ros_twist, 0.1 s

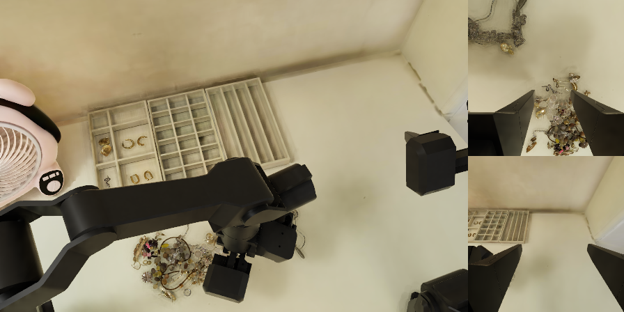R 191 -268 289, 76 15 -64, 20 -98 0, 86. L 128 -3 39, -2 2 -100, -94 34 3, 46. Camera -60 16 721, 48 -4 -88, -8 -100 0

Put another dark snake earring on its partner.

right_twist: {linear: {x: 0.000, y: 0.000, z: 0.000}, angular: {x: 0.00, y: 0.00, z: 0.00}}
right_gripper: {position: 0.086}
left_twist: {linear: {x: 0.011, y: 0.027, z: 0.009}, angular: {x: -0.01, y: 0.00, z: -1.23}}
left_gripper: {position: 0.048}
